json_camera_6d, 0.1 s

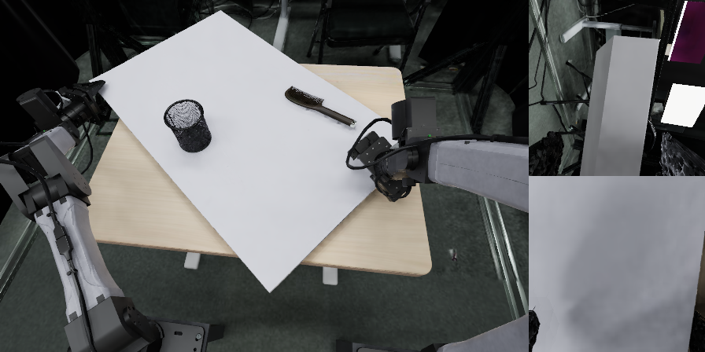R 239 -17 620, -3 4 100, 65 76 -1, 91. L -474 -251 815, 39 -72 58, -2 -63 -78, 62. Camera 563, -5 -47 -88
{"right": {"position": [0.239, -0.017, 0.620], "rotation": [0.755, -0.654, 0.044, 0.655, 0.756, -0.010], "gripper": 0.091}, "left": {"position": [-0.474, -0.251, 0.815], "rotation": [-0.921, -0.292, 0.256, -0.016, -0.630, -0.776], "gripper": 0.062}}

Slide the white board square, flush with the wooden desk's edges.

{"right": {"position": [0.235, -0.030, 0.617], "rotation": [0.749, -0.661, 0.034, 0.660, 0.750, 0.038], "gripper": 0.092}, "left": {"position": [-0.497, -0.254, 0.810], "rotation": [-0.953, -0.229, 0.199, -0.013, -0.626, -0.780], "gripper": 0.062}}
